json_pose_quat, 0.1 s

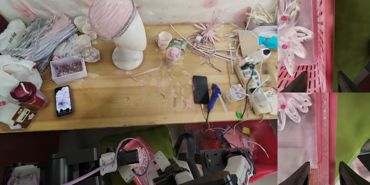R -31 -156 -167, 16 12 -98, 60 -80 0, 36. L 5 56 -167, -14 -11 -98, -59 81 0, 35. Camera 57 0 723, 35 -6 -94, -7 -100 4
{"right": {"position": [-0.031, -0.156, -0.167], "rotation": [0.031, -0.945, -0.312, -0.094], "gripper": 0.036}, "left": {"position": [0.005, 0.056, -0.167], "rotation": [0.085, 0.307, -0.948, 0.030], "gripper": 0.035}}

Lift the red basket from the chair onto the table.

{"right": {"position": [-0.029, -0.157, -0.181], "rotation": [0.029, -0.945, -0.312, -0.092], "gripper": 0.035}, "left": {"position": [0.007, 0.061, -0.186], "rotation": [0.087, 0.308, -0.947, 0.019]}}
